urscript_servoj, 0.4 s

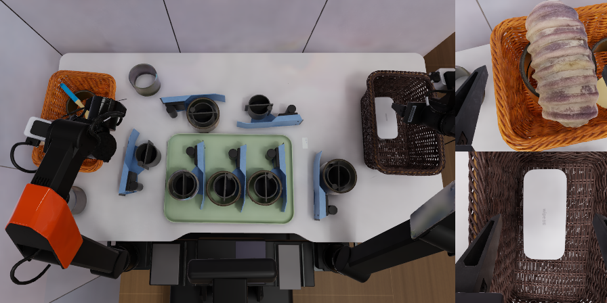R joints -25 111 -102 49 18 -20, 411 -462 147, 56 6 -83, 2 -100 -6, 72. L joints -11 103 -93 73 56 -85, 305 417 186, 19 80 -57, 97 -24 -1, 94. Camera 145 4 847, 20 1 -98, 1 -100 -1
servoj([-0.4361, 1.9412, -1.7798, 0.8496, 0.3204, -0.3508]) # right
rq_move(59) # right
servoj([-0.1955, 1.7999, -1.6180, 1.2726, 0.9851, -1.4864]) # left
rq_move(1) # left

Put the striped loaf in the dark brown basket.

rq_move(56) # right
servoj([-0.2142, 1.9325, -1.7898, 1.4323, 1.0170, -1.6239]) # left
rq_move(0) # left
